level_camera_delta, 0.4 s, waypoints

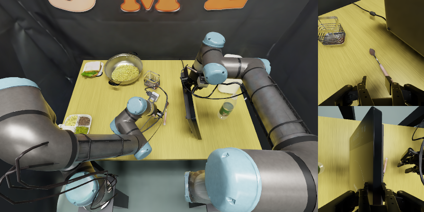R 164 696 542, -14 99 0, -99 -14 -4, 30. L -9 852 516, 27 86 43, 82 3 -57, 45. Camera 956, 1 84 54, 100 -1 0

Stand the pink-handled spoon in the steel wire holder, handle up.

R500500499500500501470 L540542491507444494499
